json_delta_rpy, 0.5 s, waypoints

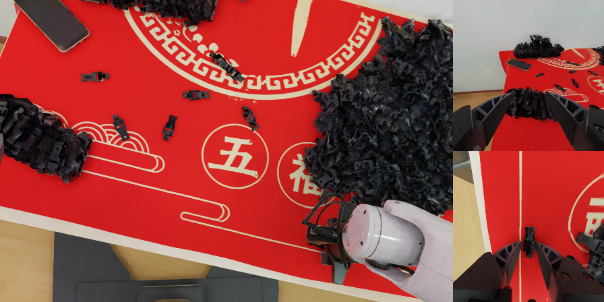R 181 -324 13, 0 0 -100, 97 -24 0, 27. L 356 302 178, 77 -27 -57, -31 -95 3, 70. Camera 148 -4 846, 27 -13 -96, -2 -99 13

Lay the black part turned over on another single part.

{"right": {"position": {"x": 3.2, "y": 3.5, "z": 15.3}, "rotation": {"roll": 1.1, "pitch": -0.2, "yaw": 0.0}, "grip": 0.17}, "left": {"position": {"x": 11.8, "y": -78.1, "z": 5.4}, "rotation": {"roll": -8.6, "pitch": -4.6, "yaw": -20.9}, "grip": 0.60}}
